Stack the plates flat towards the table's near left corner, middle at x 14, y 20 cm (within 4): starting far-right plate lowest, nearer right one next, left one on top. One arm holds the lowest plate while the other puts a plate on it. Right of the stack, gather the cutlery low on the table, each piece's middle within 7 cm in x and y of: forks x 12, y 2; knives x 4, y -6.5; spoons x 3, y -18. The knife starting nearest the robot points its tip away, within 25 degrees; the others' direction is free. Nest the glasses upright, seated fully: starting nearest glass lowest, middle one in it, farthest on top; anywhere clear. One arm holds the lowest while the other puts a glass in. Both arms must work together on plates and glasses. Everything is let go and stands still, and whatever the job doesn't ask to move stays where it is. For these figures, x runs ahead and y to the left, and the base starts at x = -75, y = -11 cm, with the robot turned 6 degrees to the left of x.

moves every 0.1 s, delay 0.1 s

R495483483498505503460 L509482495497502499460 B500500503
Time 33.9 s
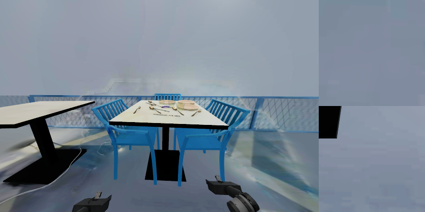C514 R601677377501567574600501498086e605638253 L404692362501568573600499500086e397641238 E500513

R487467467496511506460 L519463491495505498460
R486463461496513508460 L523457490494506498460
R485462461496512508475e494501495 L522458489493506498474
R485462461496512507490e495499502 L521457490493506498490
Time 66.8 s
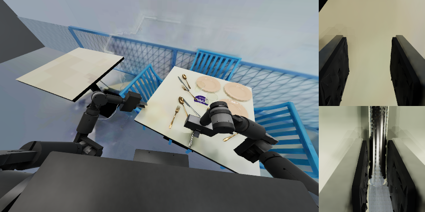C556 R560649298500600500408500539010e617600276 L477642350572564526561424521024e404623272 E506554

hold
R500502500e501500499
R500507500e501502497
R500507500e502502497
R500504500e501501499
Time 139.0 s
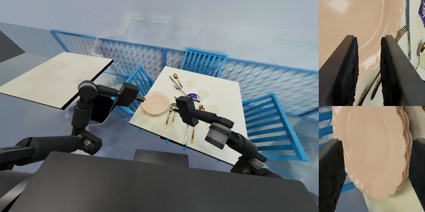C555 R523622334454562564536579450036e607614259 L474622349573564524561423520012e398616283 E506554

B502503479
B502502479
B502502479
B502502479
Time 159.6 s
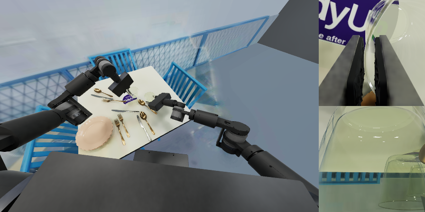C555 R484644369437555555434499425072e585590284 L443635374516597519559475577005e392582309 E506554

R514492523501502501505e501487507
R509493515501501501500e501492504
R503496506e501497502
hold
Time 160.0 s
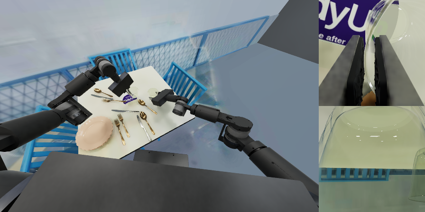C555 R489642377438553557432499427071e585585286 L443635374516597519559475577005e392582309 E506554

hold
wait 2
L500484500
L500469500
L516462499
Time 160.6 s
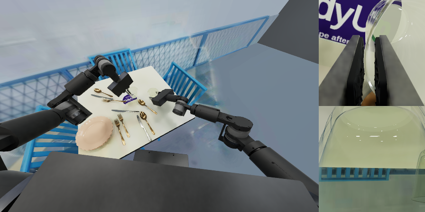C555 R489642377438553557432499427071e585585286 L443632374515597519559476577005e393580310 E506554

L533460496
L540459495
L539459496
L523476498
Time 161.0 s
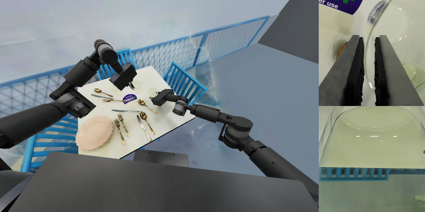C556 R485644371438553558431499427071e580587279 L451618367516597519560475576005e395574309 E506554

L507492499
hold
hold
hold
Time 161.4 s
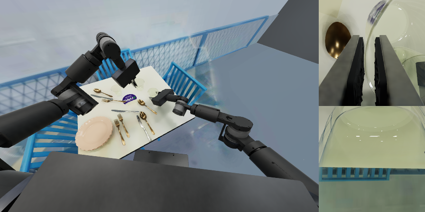C555 R489642377438553557432499427071e585585286 L460612372516597519560475576005e405568315 E506554

hold
L507500501500503500500e506499500
L526501502500510500500e520495501
L546502501500518499500e535491500
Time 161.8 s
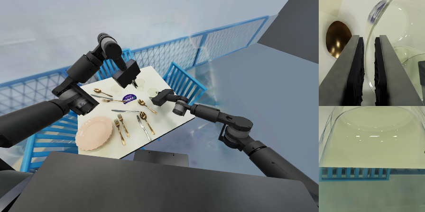C555 R489642377438553557432499427071e585585286 L462612372516597518562476574005e408567315 E506554

L555503497500521499500e543489498
L551503494501520500500e540488496
L534502494501514500500e527491496
L514500497500505500500e512496498
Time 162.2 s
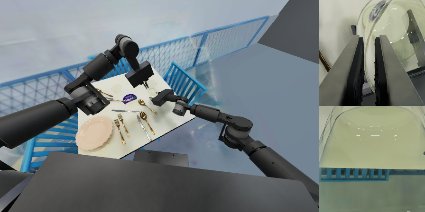C555 R490642377438553557432500427071e585585286 L482614371521597513581475554005e422564315 E506554

L503499500
hold
hold
hold
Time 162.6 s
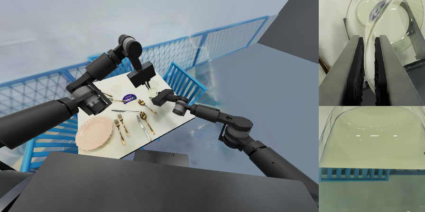C555 R490642377438553557432500427071e585585286 L484614371521597512582475552005e424564314 E506554

L501512501e499507499
L502535502e498520497
L501540501e498523496
L500521500e499512498
L500505500
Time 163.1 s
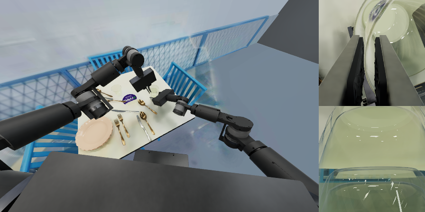C555 R491642377439554558432500427071e585585286 L484625371521597512582475552005e424569314 E506554

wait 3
L500501500
L500502500
L500502500
L501502500
L500502500
L500503500
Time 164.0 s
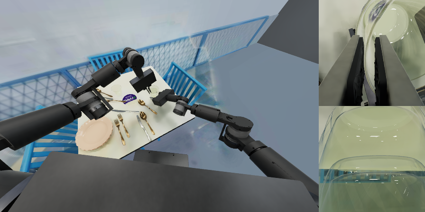C555 R491643377439554558431500427071e585585286 L484626371522597513582475552005e424570313 E506554

L500503500
L500503500
L500503500e495498502
L500502500500500499500e493499502
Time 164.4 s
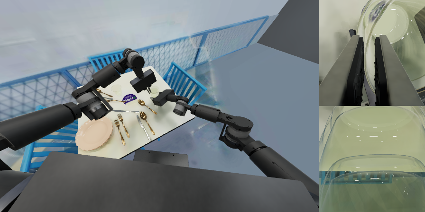C555 R492643377439555558431499428071e585585286 L485627371522597513582475552005e424571313 E506554

R499498500 L499502500501500498500
R499498500 L499503499
R498498499 L499502499
R498498499
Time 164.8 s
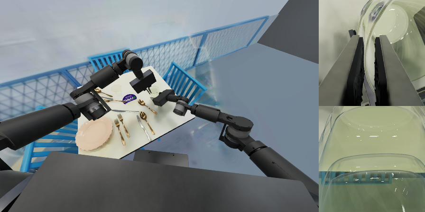C555 R492644377439555558431500428071e585585286 L485628371524596514581472551005e421571314 E506554

R499498500
R498498500
R498498500
R499498500
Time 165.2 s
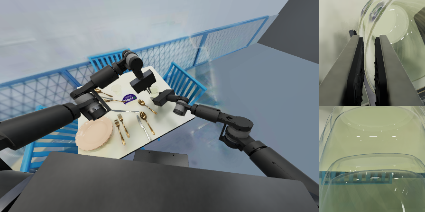C555 R492644377439555558431500428071e585585286 L484628371524596514581472551005e421572314 E506554

R499498499
R498498499
R498498500
R499498500
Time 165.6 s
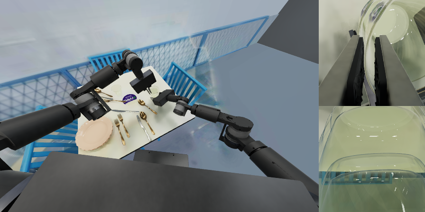C555 R492644377439555558431500428071e586585286 L485628371524596514581472551005e421572314 E506554

R498498499
R498498500
R498498500
R499498499
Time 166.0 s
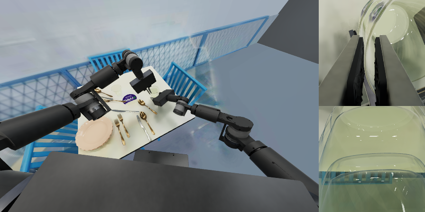C555 R492644377439555558431499428071e585585286 L484628371524596514581472551005e421572314 E506554

R499498500
R498498500
R498498499
R498498499
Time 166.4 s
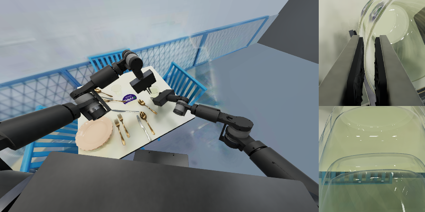C555 R492644377439555558431499428071e586585286 L484628371524596514581472551005e421572314 E506554

R499498500
R499498500 L500501500500500500527
R498498500 L500501500500500500527
R498498500 L500501499499500500510
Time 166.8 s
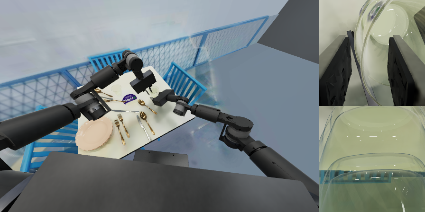C555 R491643377438554557432500427071e586585286 L485628371524596514581472551027e421572314 E506554

hold
hold
hold
L500485500
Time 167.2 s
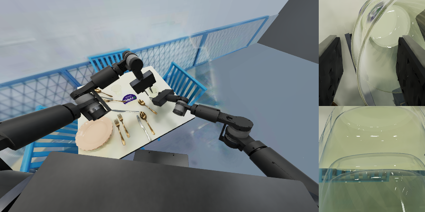C555 R490642377438554557432500427071e585585286 L484629371523596513581473552032e421571314 E506554

L500469500
L500478501
L500494500
hold
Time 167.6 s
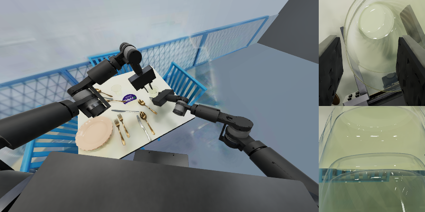C555 R490642377438554557432500427071e585585286 L484621372524596514581473551032e421567314 E506554

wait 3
L490500504e496501500
L463503514500499501500e482505501
L429506524499498501500e466509501
L401507528498496500500e453512499
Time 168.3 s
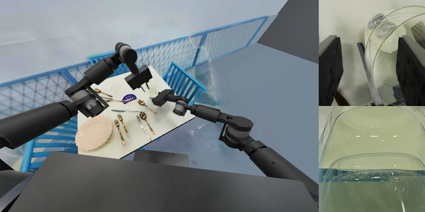C555 R490642377438554557432500427071e585585286 L474622375523596513581473552032e416569314 E506554

L383507524499495500500e446513495
L377505516500495501500e445512491
L385502506500495501500e451508489
L408499499501496501500e462505489
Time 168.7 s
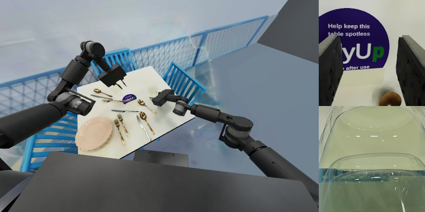C555 R490642377438554557432500427071e585585286 L426624384522597514579474556032e396574312 E506554

L443498497501497501500e476503492
L478499498e491500497
L496500500
hold
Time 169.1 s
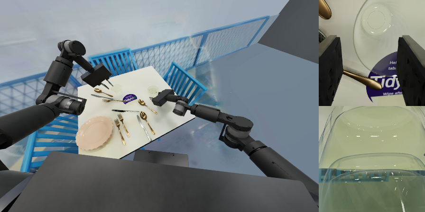C556 R486645371439554558431500427071e580587279 L400626378520597516577474558032e381578304 E506554

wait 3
L500511500e500505498
L500533500e500516494
L500538498e500519493
L499520498e500509496
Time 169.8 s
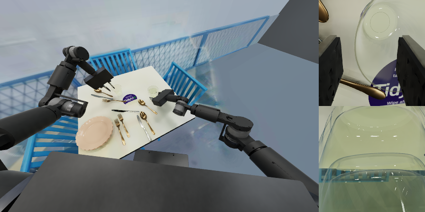C556 R485645371439554558431500427071e580587279 L401634377521597515577474558032e381581303 E506554

L500504500
hold
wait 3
L500500500500500500495
L500500500500500500495
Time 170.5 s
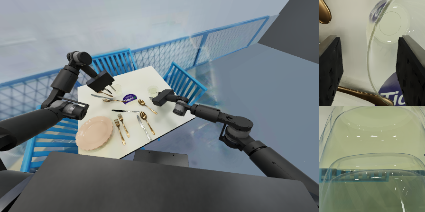C556 R485645371439554558431500427071e580587279 L401638377520597515577475558030e381584301 E506554

L500500500500500500490
L500499500500500500490
L500500500500500500490
L500500500500500500490
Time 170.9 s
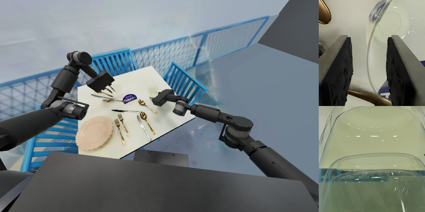C556 R485645371439554558431500427071e580587279 L401638377520597515577475558017e381584301 E506554

L499499500500500500492
L500499500500500500494
L500500500500500500495
L500500500500500500495
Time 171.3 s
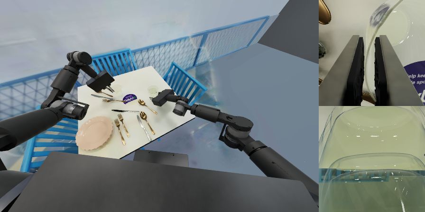C556 R485645371439554558431500427071e580587279 L401638377520597515577475558005e381584302 E506554

L500499500500500500495
L500499500500500500495
L500485500500500500505
L500470500
L514464498
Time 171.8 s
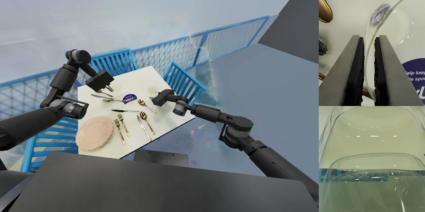C556 R485645371439554558431500427071e580587279 L401634377520597515578475558005e381582302 E506554

L528465495
L534466494
L533466495
L533465495
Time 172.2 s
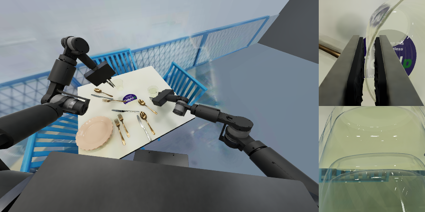C556 R486645371439554558431500427071e580587279 L411620375520597515577475558005e386577305 E506554

L534465494
L534465494
L534465495
L519479497
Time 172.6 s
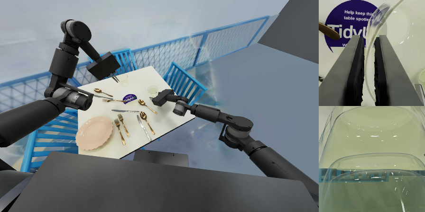C556 R486645371439554558431500427071e580587279 L425605373520597515577475558005e394571309 E506554

L505494499
hold
hold
hold
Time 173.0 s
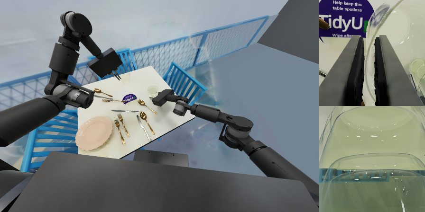C555 R490642377438554557432500427071e585585286 L434600378520597515577475558005e402565315 E506554

hold
hold
L516502500499501500500e508497501
L555507499499503500500e527493503
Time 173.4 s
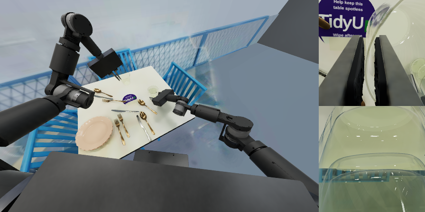C555 R490642377438554557432500427071e585585286 L434600378520597515577475558005e404565315 E506554

L595512493499505499500e546490502
L613513484500507499500e556487499
L602511479501506500500e552486495
L567506484501504500500e535489495
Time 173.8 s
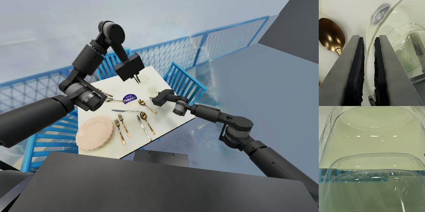C556 R486645371439554558431500427071e580587279 L467608368522597512581475553005e414564310 E506554

L527501493e515495497
L505500498
hold
hold
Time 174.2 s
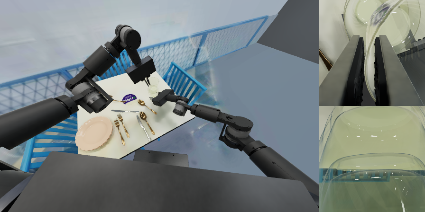C555 R490642377438554557432500427071e585585286 L484606370522597512582475551005e427560314 E506554

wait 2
L500512501e499509499
L500535500e496526498
L500541498e494529497
L500522498e497515498
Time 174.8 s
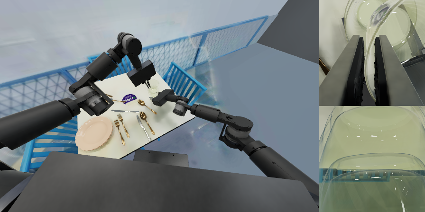C555 R490642377438554557432500427071e585585286 L484615371522597512582475552005e426564314 E506554

L500505499
hold
hold
hold
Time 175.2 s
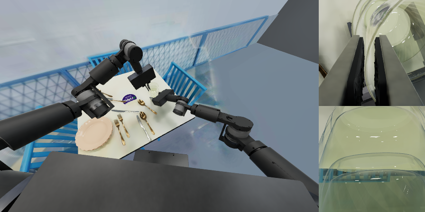C555 R490642377438554557432500427071e585585286 L483618371521597513582475552005e426568313 E506554

hold
L500501500
L500502500
L501502500
L501503500
L500503500
L499503500
L500502500e494497502
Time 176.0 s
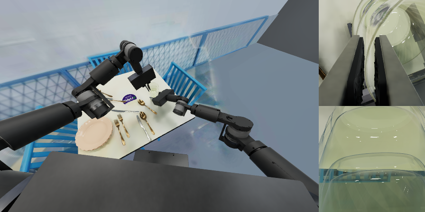C555 R491643377438554558432500427071e585585286 L483619371522597513582475552005e425568313 E506554

L500502500e494496502
L500503500
L500503500
L500503500
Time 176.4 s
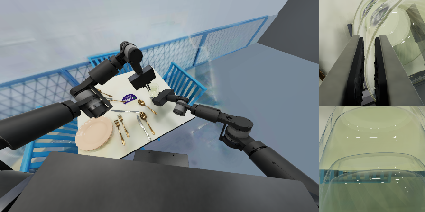C555 R491643377439554557432500427071e585585286 L484620371522597513582474552005e424568314 E506554

L500503500
hold
hold
hold
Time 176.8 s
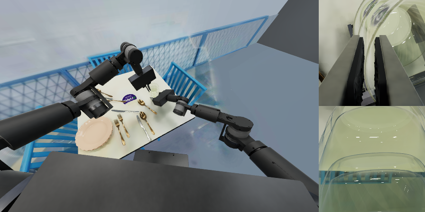C555 R491643377439554557431500427071e585585286 L484621371522597513582474552005e424568314 E506554

hold
L500500500501500500520
L500500500501500500520
L499500500500500500507
hold
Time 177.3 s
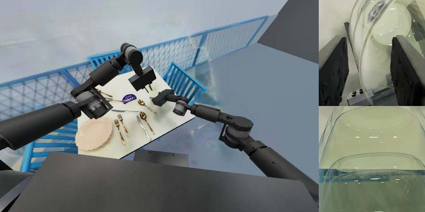C555 R490642377438554557432499427071e585585286 L484621371522597513582474551025e424569314 E506554

hold
hold
L500485500
L500470500
L492468495497492499500
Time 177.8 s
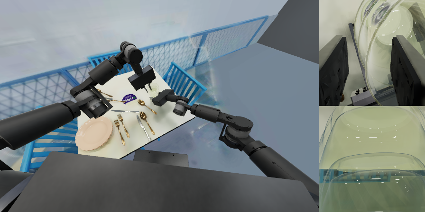C555 R491643377438554557432499427071e585585286 L483618371522597513582475551025e423568314 E506554

L483474490494485498500
L479476488494483498500
L479476488494483498500
L488487493496491499500
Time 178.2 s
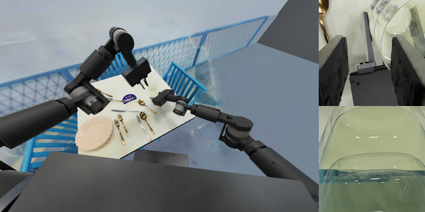C555 R491643377438554557432499427071e585585286 L477607366522597510568477569025e421564315 E506554

L496496498
hold
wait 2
L496505501499498499500e495504500
L486519501497491497500e483517499
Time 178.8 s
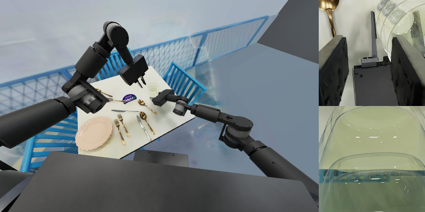C555 R491643377438554557432499427071e585585286 L475604366522597509564478574025e418565315 E506554

L471537499494483496500e466532496
L458552492492478496500e452543491
L451560482491475496500e443548482
L448562471489475497500e440545474
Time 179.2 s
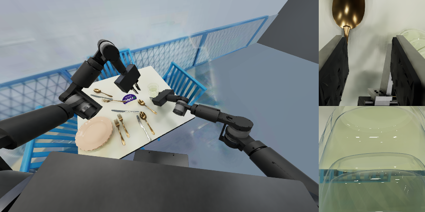C555 R491643377438554557432499427071e585585286 L462620363526596507541482590025e404577312 E506554

L449558462488477499500e442537469
L456548458489480500500e448528468
L467535461492485501500e460518472
L480520474495492501500e476509482
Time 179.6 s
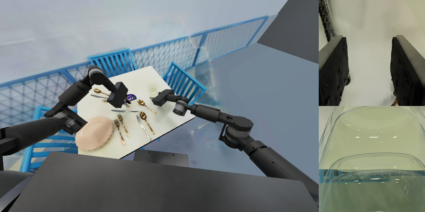C555 R490643377438554557432499427071e585585286 L443642348526596501509496599025e382591301 E506554

L492508489498497500500e491503493
L499501498
hold
hold
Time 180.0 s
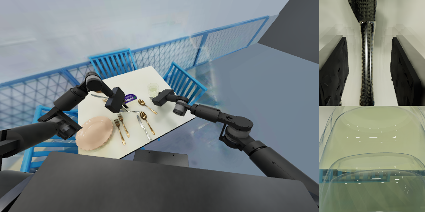C556 R486645371439554558431499428071e580587279 L434648338526597499506500600025e372596292 E506554

hold
R500500500500500500516
R500500500500500500516
R500500499500500500506
hold
